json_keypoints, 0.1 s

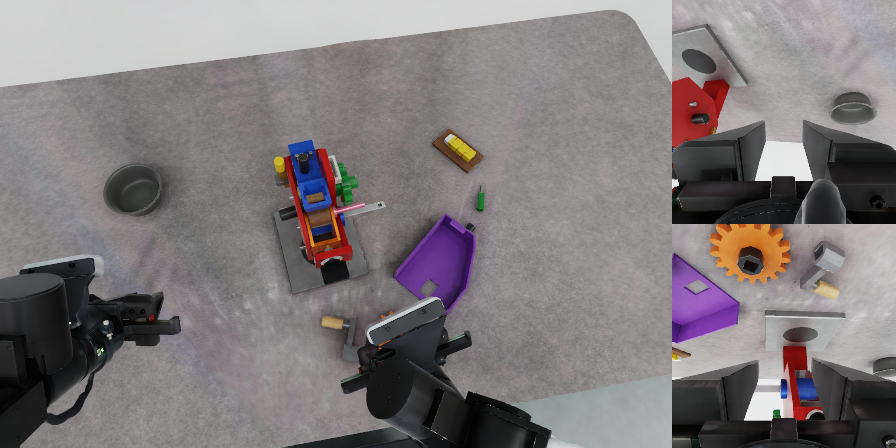R 250 -84 134, 69 14 -71, -18 98 1, 44. L 324 215 208, 55 -22 -80, 19 97 -14, 30. Camera 162 1 748, 38 -6 -92, -16 -99 0
{"right": {"points": [167.6, -100.5, 220.1, 255.9, -115.3, 134.0, 244.1, -52.2, 134.9]}, "left": {"points": [257.1, 242.2, 304.6, 328.4, 239.5, 204.9, 318.9, 190.9, 212.0]}}

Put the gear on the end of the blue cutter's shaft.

{"right": {"points": [153.6, -112.4, 191.7, 242.3, -128.1, 106.0, 230.2, -64.1, 106.5]}, "left": {"points": [256.8, 242.0, 304.5, 328.4, 240.0, 204.9, 318.7, 190.3, 212.0]}}
